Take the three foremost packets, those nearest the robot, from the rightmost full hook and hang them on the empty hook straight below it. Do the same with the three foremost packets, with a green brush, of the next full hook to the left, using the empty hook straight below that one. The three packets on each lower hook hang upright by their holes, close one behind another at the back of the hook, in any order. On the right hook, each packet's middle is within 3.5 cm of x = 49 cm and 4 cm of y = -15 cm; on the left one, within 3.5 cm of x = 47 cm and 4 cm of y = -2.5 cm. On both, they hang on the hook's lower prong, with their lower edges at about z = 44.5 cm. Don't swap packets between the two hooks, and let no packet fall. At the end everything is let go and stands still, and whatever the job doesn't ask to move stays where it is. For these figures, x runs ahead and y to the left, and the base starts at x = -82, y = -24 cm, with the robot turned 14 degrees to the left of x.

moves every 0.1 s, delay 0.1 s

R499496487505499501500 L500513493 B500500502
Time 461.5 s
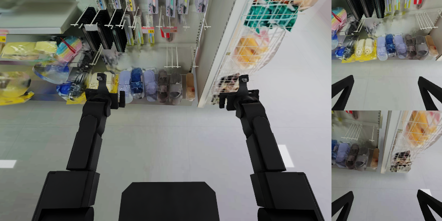C559 R573634350508555583599485500099e579610232 L438633351493554584599512501099e432610233

R498492474509499502500 L499527485
R499494464509499502500 L499541477497500499500
R501490465511499502500 L498547473496499499500
R500484469513499502500 L498543476497499499500
R501484469511500502500 L501539479497500498500
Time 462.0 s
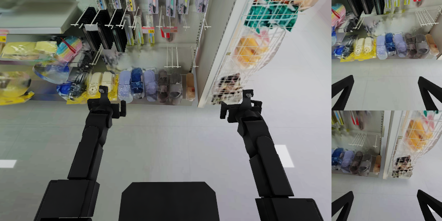C559 R571633338504541591599487501099e579609217 L438644345493551585599512500099e432610228

R500488467510500502500 L501541478497500498500
R500485468512499502500 L500542476497499498500
R499488468511499503500 L501543475496499498500
R500489468511499502500 L501543475497499498500
R499488468511499502500 L500541476497499498500
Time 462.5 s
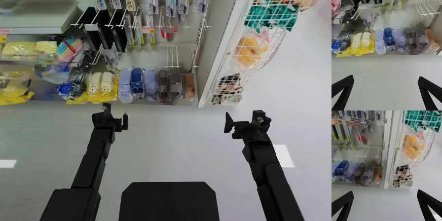C559 R571628322502523597599490501099e579606199 L438659337494551586599511500099e432611223

R499489467510499503500 L500542476496499498500
R499489467510500503500 L500542475497499498500
R499488467511500503500 L501543474497499498500
R498489468511500503500 L501543473496499498500
R498491468510500503500 L501543473496499498500
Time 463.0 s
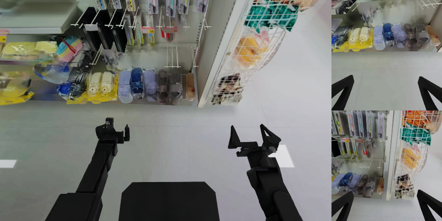C559 R571623305499503600600493501099e579599183 L438675329495551586600509500099e433611221

R498490468510499503500 L501543473497499498500
R498490468510500503500 L501541475496499498500
R499491468510500503500 L501541477496499498500
R499491467510500503500 L502537482
R499494468509500503500 L502537482498500498500
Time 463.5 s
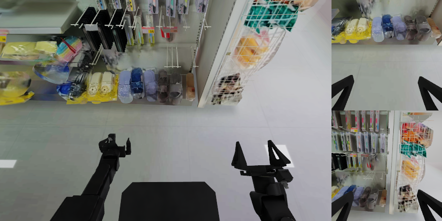C559 R570618289496483599600496503099e578592172 L437692318496551586600507500099e434611224

R500496467509500503500 L503539478497500498500
R500497466509500503500 L502542475496499498500
R501497467508500503500 L504541475495500498500
R501493480503501502500 L505534475494500498500
R501498494 L504524480494500499500
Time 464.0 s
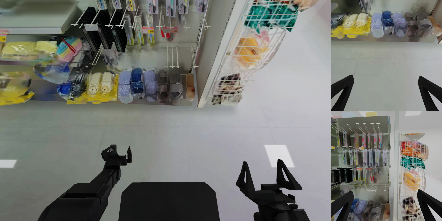C559 R569614274495467594600498505099e578586164 L436706311496550586600505502099e435610239

R500497500503501501500 L504520483497501500500e502507509
R500505502502501501500 L504518488e502509509
R501495502 L504520486497501499500
R501495502 L504513495
R501497501503501501500 L503513496
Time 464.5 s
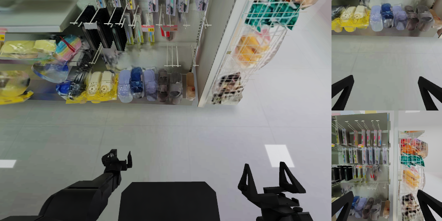C560 R570608268496468595600499503099e576580157 L438707303498553585600504499099e435606241

R501506501 L502512498
R501497501 L502514491
R501496501 L502513491
R500499499 L502516491
R501494500 L502515487
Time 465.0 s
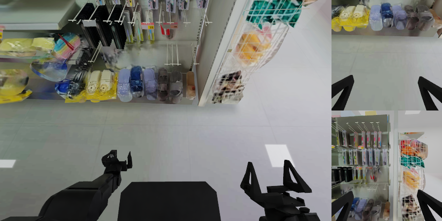C560 R570607268495468594600499505099e578582155 L438709300497552585600504501099e435609238

R501495500 L502514489
R501497499 L502515490
R501506500 L502515494
R501495500 L502514490e501513490
R501495500 L501514491e500513489
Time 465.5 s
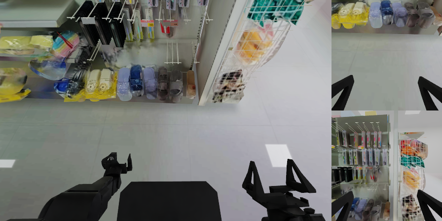C561 R570601271495469595600499505099e579578158 L438708299497553585600503501099e436607239

R501497500 L501513492
R501506501 L500511501
R501496501 L500509500501500499500
R502496501 L500509501
R501498499 L499510500
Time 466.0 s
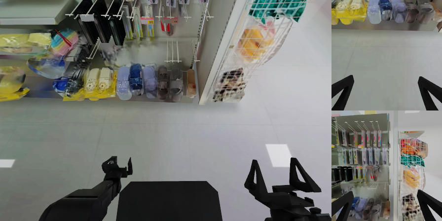C560 R569594272495468594600499506099e578574158 L438707297498554584600502501099e435605237

R501505500 L498510501
R501494500 L498511493
R501494500 L498511493
R501497499 L498512493
R502505500 L498512496
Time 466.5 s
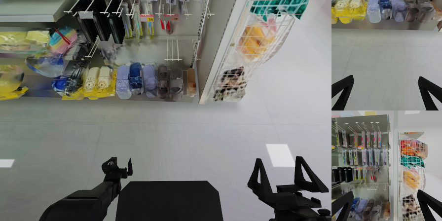C560 R573594272495468594600500505099e582576156 L442710296498553585600502500099e439608237

R502495500 L498512492500499499500e499513490
R502495500 L498512492e499513490
R501497500 L497512493
R501505501 L496511499
R501496501 L496509498
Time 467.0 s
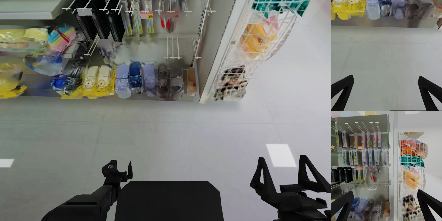C560 R570590268495468594600500505099e579574152 L440710289499554584600501500099e437608231

R501496501 L496509498e499506517
R502499500 L498515497
R502502499 L499512497
R502497499 L498513494
R501499500 L498514494
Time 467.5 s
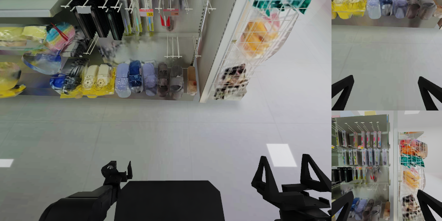C560 R571588269496468595600500504099e579574151 L440710289499553585600501501099e437608235

R501495500 L498513492
R501501500 L498514492
R502497500 L498514490
R502500500 L498513490
R501498500 L499514490499500499500
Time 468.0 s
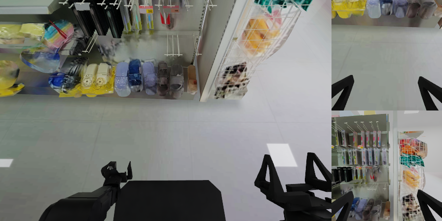C560 R568587269495468594600500506099e579575151 L437712287498552585600501502099e435610233

L499514489
R501498499 L498514489
R502499500 L498514489
R502499500 L498513491
R501497500 L498513491
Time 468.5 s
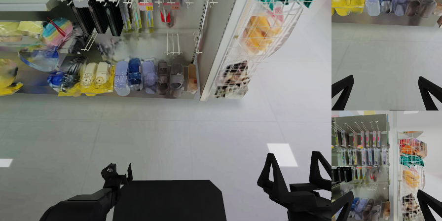C559 R570581273496468595600500504099e579570154 L440709289499552585600500501099e436607236

R501497499 L498512491
R501497500 L498509492
R501497500 L498506493
R501497500 L498503495
R500497500 L499501498
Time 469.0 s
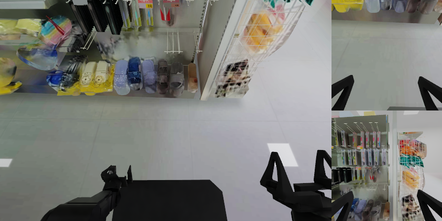C559 R572577271497467594600500504099e580569152 L441709286500553585600500500099e437606234

L498500501e499501504
L498500502
L503502500500505501500
L496500501
L495504498e499501499
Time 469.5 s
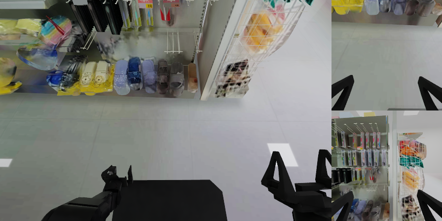C559 R572576271497466594600500504099e580569152 L442709286500552586600499500099e437606234

L498502499e499502492
L488499502501489498500
L503501500
L503501500
L503501500
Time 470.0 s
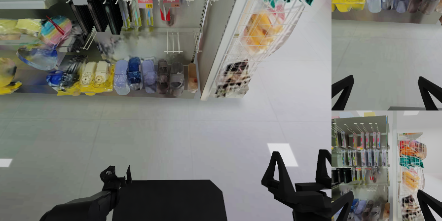C559 R572576271496466594600500504099e580569152 L440709286499553585600500501099e437606234

hold
Le499501501
L500501498e499501503
L508502499499507501500
L503500500
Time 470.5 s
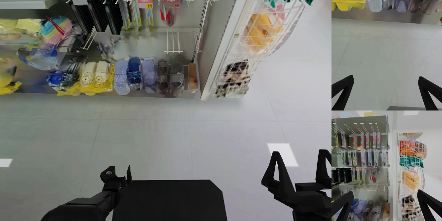C559 R572576271496466594600500504099e580569152 L441709286499553585600499502099e437606234

L497501502
L497500502e500501504
L498502500
L503502500500504501500
hold
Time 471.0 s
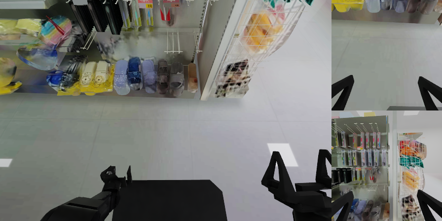C559 R572576271496466594600500504099e580569152 L440709286500552585600500500099e437606234

L501502501e502502496
L502501501e502503492
L488499502502488498500
L503501500
L502501500
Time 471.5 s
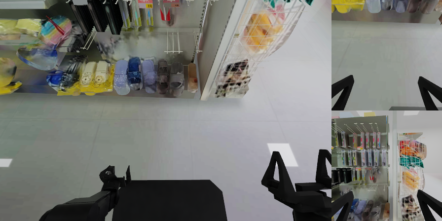C559 R572576271496466594600500504099e580569152 L439709286499553585600501500099e436606234

L502502500
L501501502
hold
L502501501e501502496
L502501499e501502495
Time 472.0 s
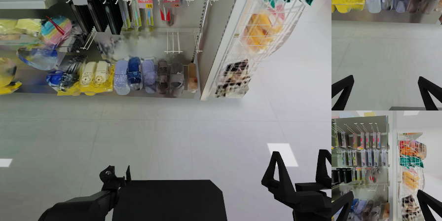C559 R572576271496466594600500504099e580569152 L439709286499553585600501500099e437606235

hold
L501501498
L500502496
L500502497 B505501500
B510502500
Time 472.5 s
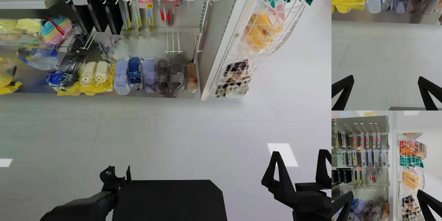C559 R572576271496466594600500504099e580569152 L440709286499553585600500501099e437606234

B515503500
B519503500
B520504500
B521504500
B521504500
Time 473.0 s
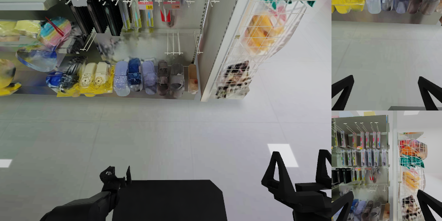C559 R571578275496467594600500504099e580570156 L439710289499553585600501501099e437607237

L500501502 B521504500
L500501502 B521504500
Le500502496 B520504500
Le500502494 B520504500
L500502499e500502493 B520504500
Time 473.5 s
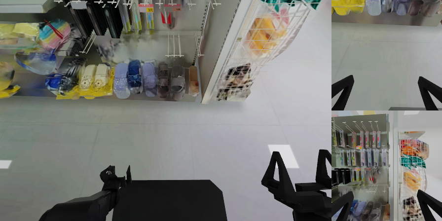C559 R572574272497467594600500503099e580567153 L440707288500553585600500500099e437604236

L499502498e500502492 B520504500
L494500500500495499500 B521504500
L498501499 B521505500
B521505500
B521505500
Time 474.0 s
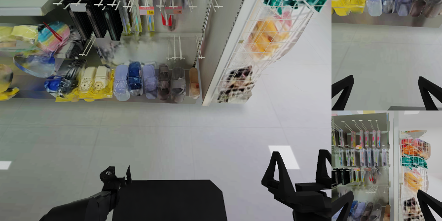C560 R571577272496467594600500504099e580569153 L439710286499553585600500502099e437607234

B521504500
B521504500
B520504500
B520504500
B520504500
